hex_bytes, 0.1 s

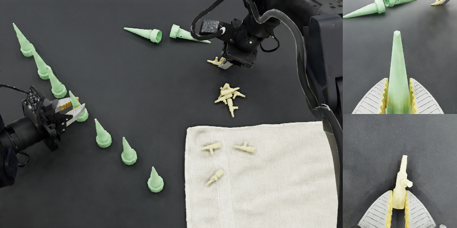R 109 702 518, -33 94 8, 23 0 97, 9. L -209 671 389, 71 26 65, 68 -1 -73, 17. Camera 716, -1 88 48, 100 2 0

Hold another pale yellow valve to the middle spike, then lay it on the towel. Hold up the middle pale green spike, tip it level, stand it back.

800800800800800800FFF86A8287FE800800800FFF
